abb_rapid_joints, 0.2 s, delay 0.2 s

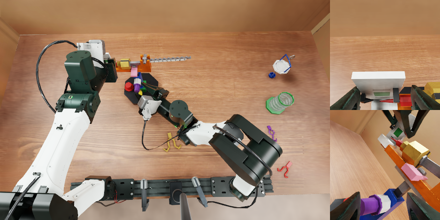R joints 45 111 42 69 -6 -39, 347 111 173, 64 76 -1, 59 -49 64, 46. L joints -4 79 57 -8 0 -1, 430 228 243, 87 -5 -50, -4 -100 2, 51. Camera 61 25 785, 32 0 -95, -2 -100 -1
T_ROB_R: MoveAbsJ [45.2,111.5,41.9,69.0,-5.8,-39.3], vmax, fine, tool0;
T_ROB_R: g_MoveTo 46.1;
T_ROB_L: MoveAbsJ [-4.0,79.3,57.1,-7.7,0.3,-1.3], vmax, fine, tool0;
T_ROB_L: g_MoveTo 51.2;

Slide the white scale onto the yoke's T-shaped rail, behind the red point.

T_ROB_R: g_MoveTo 47.1;
T_ROB_L: MoveAbsJ [-3.9,72.2,55.8,-13.8,-0.3,-0.9], vmax, fine, tool0;
T_ROB_L: g_MoveTo 51.4;
